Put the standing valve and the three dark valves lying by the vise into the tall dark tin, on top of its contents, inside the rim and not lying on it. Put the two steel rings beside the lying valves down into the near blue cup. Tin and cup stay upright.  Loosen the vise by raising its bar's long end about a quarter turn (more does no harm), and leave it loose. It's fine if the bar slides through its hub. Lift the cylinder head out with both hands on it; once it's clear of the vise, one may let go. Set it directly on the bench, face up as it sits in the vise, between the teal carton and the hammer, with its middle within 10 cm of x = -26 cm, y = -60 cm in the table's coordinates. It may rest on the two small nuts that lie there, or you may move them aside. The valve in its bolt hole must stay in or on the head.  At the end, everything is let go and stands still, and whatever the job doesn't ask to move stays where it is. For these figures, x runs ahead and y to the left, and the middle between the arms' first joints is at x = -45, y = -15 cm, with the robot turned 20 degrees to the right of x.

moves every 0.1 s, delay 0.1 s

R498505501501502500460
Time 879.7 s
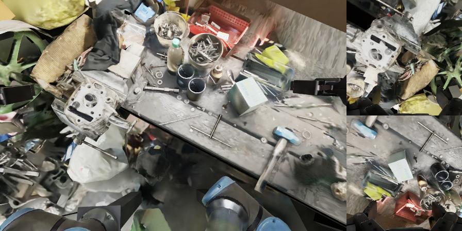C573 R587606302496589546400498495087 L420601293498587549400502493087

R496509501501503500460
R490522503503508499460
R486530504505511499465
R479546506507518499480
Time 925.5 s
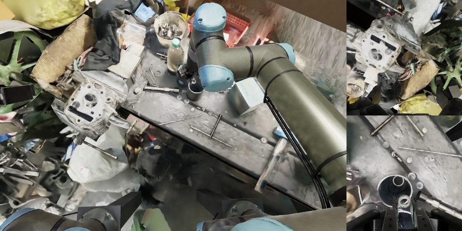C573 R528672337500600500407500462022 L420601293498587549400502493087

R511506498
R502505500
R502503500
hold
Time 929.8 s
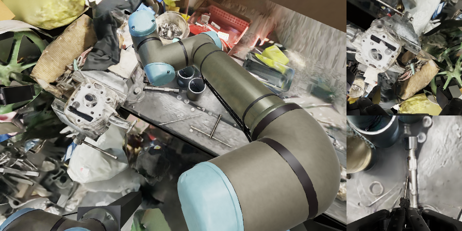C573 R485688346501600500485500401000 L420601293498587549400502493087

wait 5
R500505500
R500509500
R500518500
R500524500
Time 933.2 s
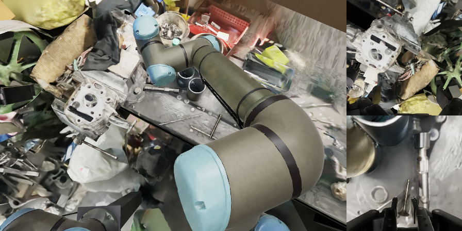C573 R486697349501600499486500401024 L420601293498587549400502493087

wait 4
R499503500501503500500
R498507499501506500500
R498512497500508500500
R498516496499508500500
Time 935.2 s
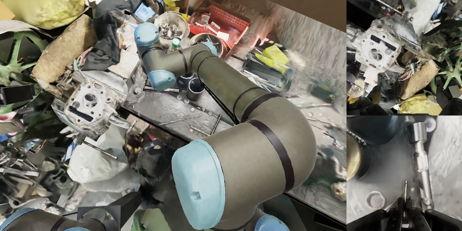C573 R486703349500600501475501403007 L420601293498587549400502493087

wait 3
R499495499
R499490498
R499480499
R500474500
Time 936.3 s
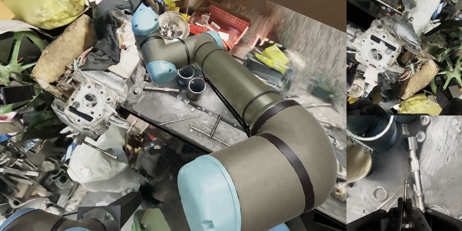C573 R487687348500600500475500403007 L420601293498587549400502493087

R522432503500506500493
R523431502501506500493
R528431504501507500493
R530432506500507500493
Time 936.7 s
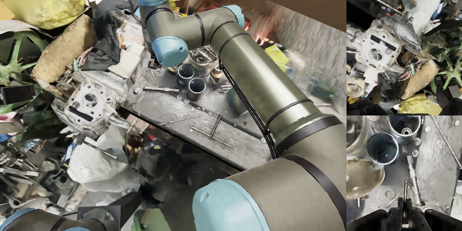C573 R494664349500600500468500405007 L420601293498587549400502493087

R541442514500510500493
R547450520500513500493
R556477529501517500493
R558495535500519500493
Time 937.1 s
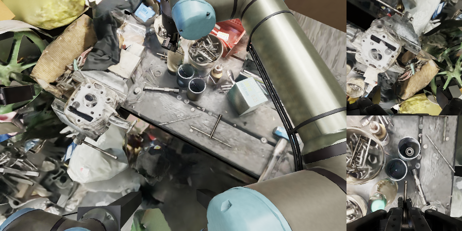C573 R509644354500600500456500410007 L420601293498587549400502493087

R560517538500521500493
R559523538500522500493
R554530534500522500493
R550533531500521500493
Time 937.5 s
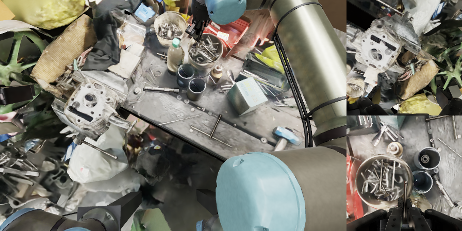C573 R530648367500600500434500425007 L420601293498587549400502493087

R540535524500519500493
R532534519500517500493
R518533510499510500493
R510532506499504500493
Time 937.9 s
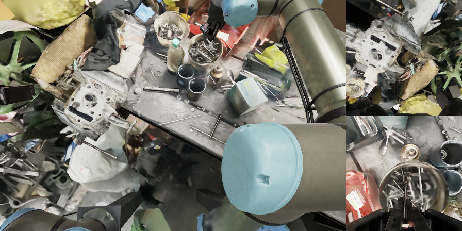C573 R544660375500600500419500442007 L420601293498587549400502493087

R503526501
R502520501
R501514500
R501513501
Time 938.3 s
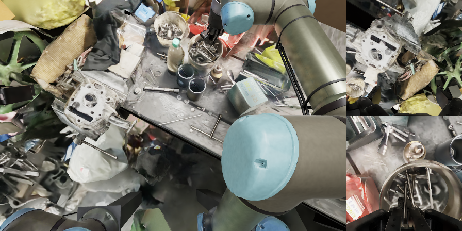C573 R545668376500600499418500443007 L420601293498587549400502493087

R501508500500501500514
R501504500500501500509
R501501500500501500509
hold
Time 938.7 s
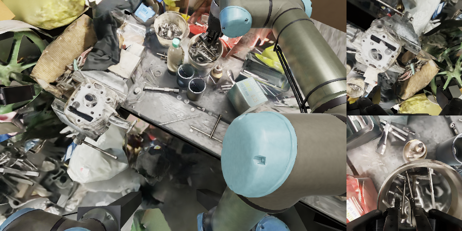C573 R545671376500600499417500444016 L420601293498587549400502493087

hold
hold
hold
hold
R500494501 L503504502500497500460
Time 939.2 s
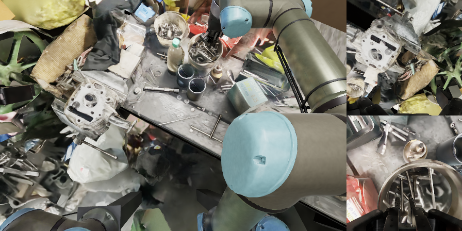C573 R545671376500600499417500444016 L420601293498587549400502493087

R500489500 L506507505500495500460
R500474500 L516518509501487501460
R500463500 L523525511502482501468
R500458501 L536536503503474501485
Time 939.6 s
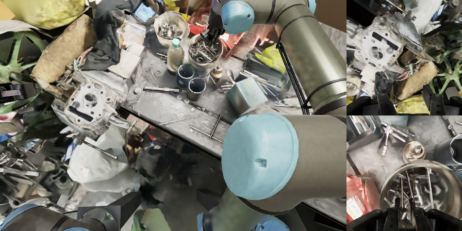C573 R545665376500600499417500444016 L423605295493587549401501483047

R500463500 L542540493503471501491
R500474499 L547541477503470502500
R500482499 L545538469502472502500
R500492499 L529524475501482501500
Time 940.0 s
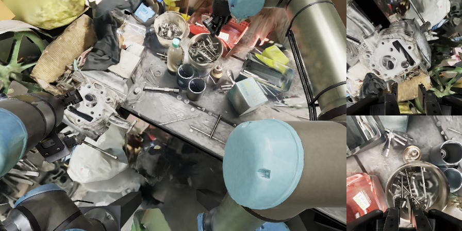C573 R545654376500600499417500444016 L438619291474585546413500450035

R500495500 L529523472501483501500
L531524466501483502500
L543532453502477502500
L540533452502476502500
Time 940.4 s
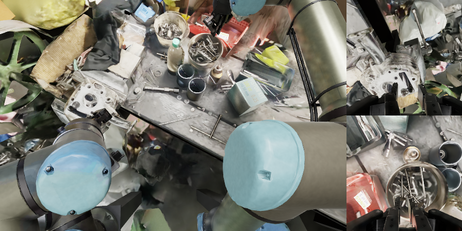C573 R545652376500600499417500444016 L450628279463584539428500431035

L538537453501475502500
L537541455501475502500
L528550465501484501500
L522557473501493501500
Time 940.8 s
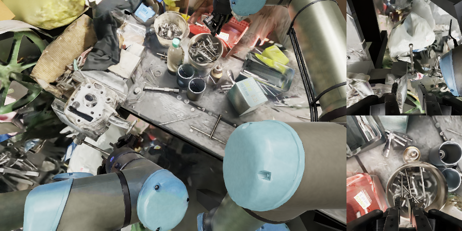C573 R545652376500600499417500444016 L463642263451582527452500413035

L507558488
L500554497
L491543504
L490535505
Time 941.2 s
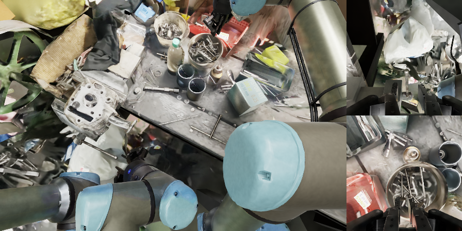C573 R545652376500600499417500444016 L466662258449582526454500411035

L490521504
L492514504
L496505502
L498503501
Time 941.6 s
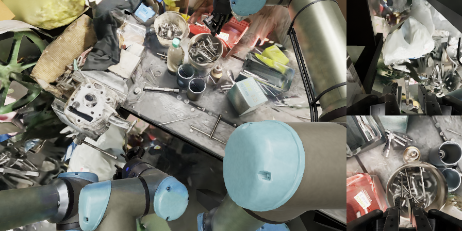C573 R545652376500600499417500444016 L463669260449582526454500411035

hold
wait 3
L497505502500500500495
L494510503500500500495
L488519506500500500495
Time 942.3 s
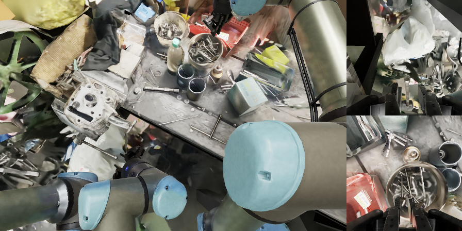C573 R545652376500600499417500444016 L462671260449582526454500411032

L485525507
L485524507
L488520506
L491514505
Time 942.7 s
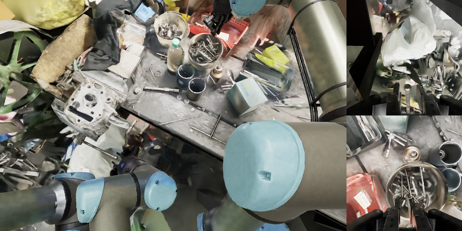C573 R545652376500600499417500444016 L458679262449582526454500411029

L492512504
L496506502500500500470
L498502501499501500470
L500500500499501500473
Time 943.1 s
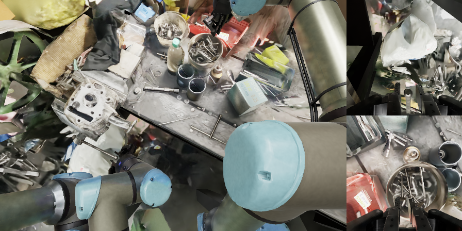C573 R545652376500600499417500444016 L455682264449582526454500411021

L499500500499501500485
L500500499500500500485
L500500500500500500485
hold
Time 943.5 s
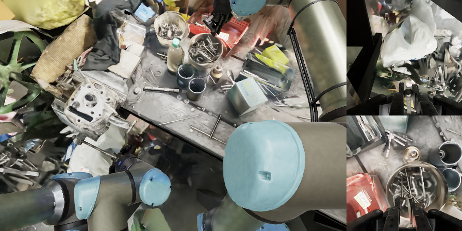C573 R545652376500600499417500444016 L455682264450582526453500412015

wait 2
L499495500
L498491500499499499490
L497485501499499498490
L496483501499499497490
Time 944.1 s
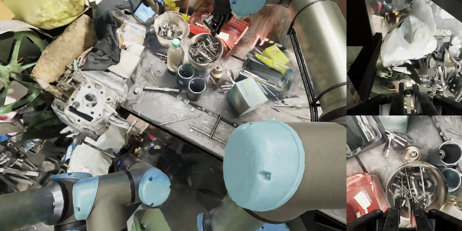C573 R545652376500600499417500444016 L455680264450583526454500411015

L494477503499500497490
L492472504498500496490
L488468506497500495490
L486467507497500495490
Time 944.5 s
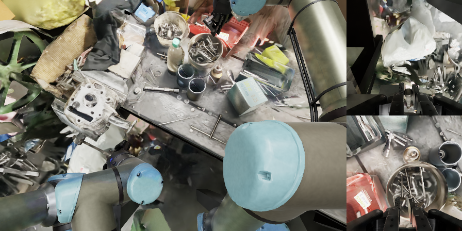C573 R545652376500600499417500444016 L453672265454585524454500411015

L483469508498500495490
L481470509498500495490
L478472511498500495490
L476473512497500496490
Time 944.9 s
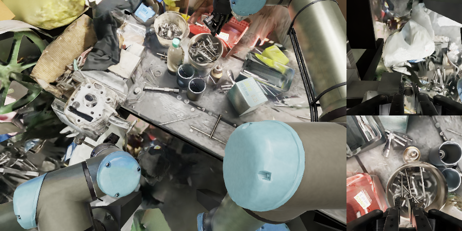C573 R545652376500600499417500444016 L447661268460589521454501411015

L475477513497500496490
L473478513498500495490
L472482514498500495490
L471483515498500495490
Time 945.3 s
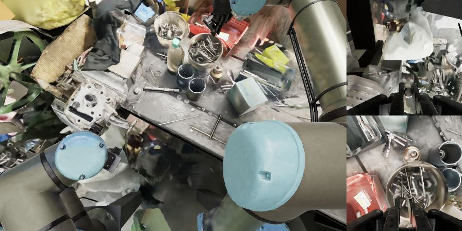C573 R545652376500600499417500444016 L438653273465592518454500411015

L469487515497500495490
L468488516497500495490
L468492516498500495490
L468495516498499496490
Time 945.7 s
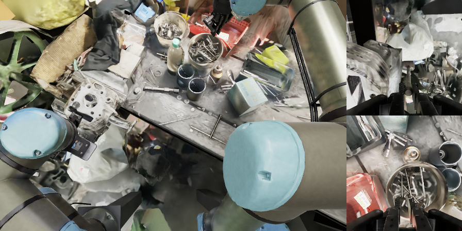C573 R545652376500600499417500444016 L427648278471595515454500411015

L469499516498499496490
L471500515497500496490
L479501511498500497490
L486500507
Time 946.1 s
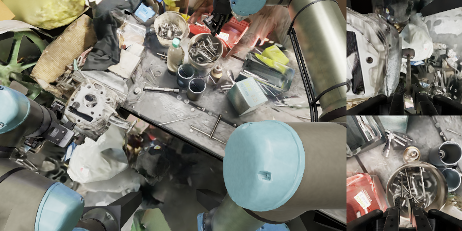C573 R545652376500600499417500444016 L417648284476596512454500411015

L494500503500500499515
L497499502500501499515
L499499501500501500515
L500499501500501500505
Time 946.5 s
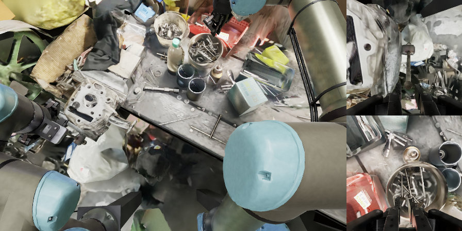C573 R545652376500600499417500444016 L414648285478597511454500411027

hold
hold
hold
hold
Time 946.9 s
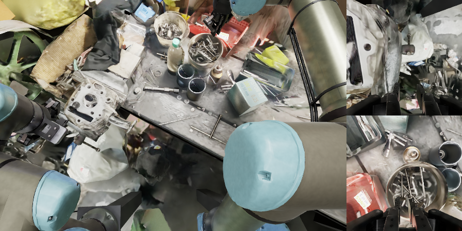C573 R545652376500600499417500444016 L414648285478597512453500412030

R496499496500499500534 L501497500
R492498491501498500534 L501494499
R482495479501496501533 L503485498
R475493470502494502520 L504478498
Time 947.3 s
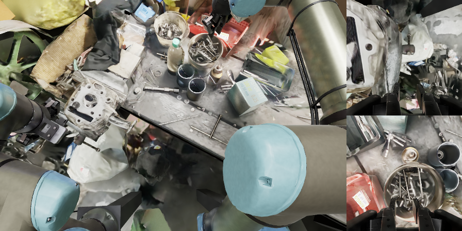C573 R544651374500600500418500443035 L414647285478597512453500411030

R464490457503491503508 L504468503499504496500
R459488450503489503500 L501463508498508491500
R455487444504488503500 L497460515497513485500
R455486444504488503500 L494461520496516482500
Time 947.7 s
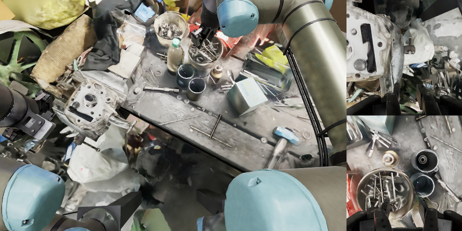C573 R531648359497600503425500434050 L416635286485598511448502415030

R454486444504488503500 L495477522494518480505
R454486444502489503500 L497492522493518480505
R454486444502490503500 L501516521492518480505
R455487443502490503500 L502527523492518480500
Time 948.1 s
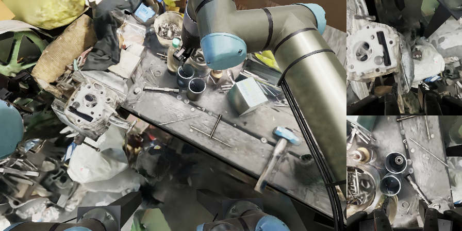C573 R515642339492599507435500424050 L414628294512599504432511427035

R455487444503489504500 L504532527491519480500
R454487444503489504500 L504528531490518481500
R454486444503488504500 L505517537489518482500
R454486443502489504500 L505509540489517484500
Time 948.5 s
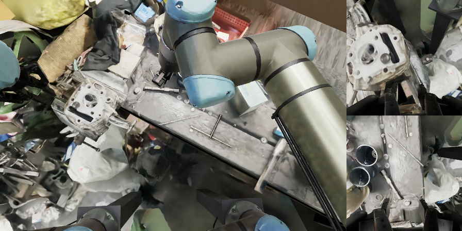C573 R499637319486599509446500416050 L416638304535593488421522442035

R455486443502489504500 L504501538489516485500
R455487444501489504500 L503499534490514487500
R459489449501489503500 L503498525492512489500
R463491454501490503500 L503499519493510491500
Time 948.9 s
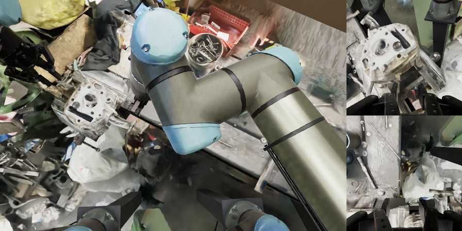C573 R483632299480598509458500409050 L417638317546583468416530455035

R470496463501493503500 L504502513496506495500
R474500470501494503500 L505504513498503497500
R484506483501497501500 L506506507
R490509491 L505506502
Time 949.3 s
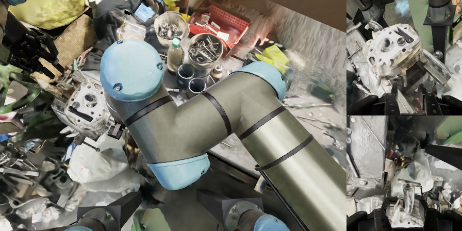C573 R472630286476597508466500406050 L419639323549578461415533460035

R497507498 L503504499
R498505499 L502501499
R499502500
R499502500
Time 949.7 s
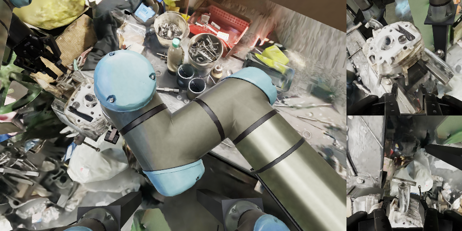C573 R470632285476597509467501406050 L419640323549578461415534460035

hold
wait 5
R499504500 L502503498500500500487
R498509501 L504507496500500500487
R496519501 L509515491499500500488
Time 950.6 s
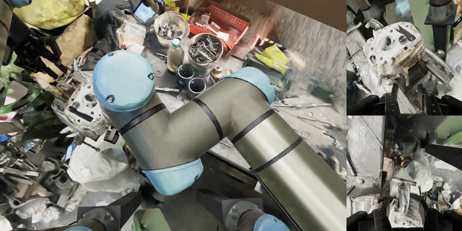C573 R470633285476597509467501406050 L420641323549578461415534460027

R494526502 L512520489
R494526501 L512519489
R496521501 L510515492
R497517500 L508512493
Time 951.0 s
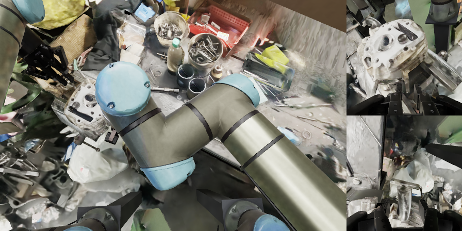C573 R468640286476597509467501406050 L424647319549577460415533460022

R497516501 L508512493
R497513500 L506510494
R498511500 L505509496
R499507499 L502505498
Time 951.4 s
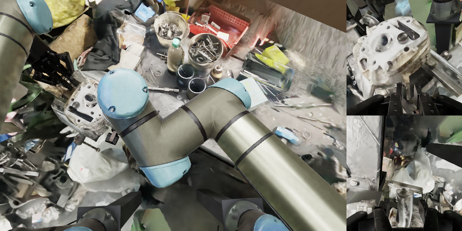C573 R467645286476597509467501406050 L426650317549577460415533460022

R500504500 L502503498
R501501500499500500460 L500501499500500500478
R501501500499501500460 L500501499501500500478
R501501500499501500460 L500501499500500500480
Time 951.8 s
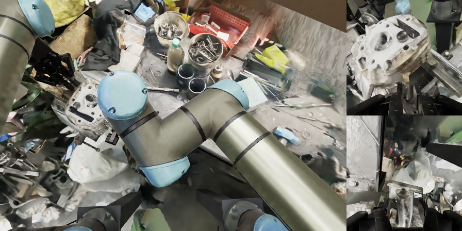C573 R466647286476597509467500406041 L427651317549577460415534460014

R500500500500501500467 L500501499500501500492
R500501499500500500470 L500501499499501500492
R500501499500500500470 L500501499500500500492
R500501499500500500470 L499502499
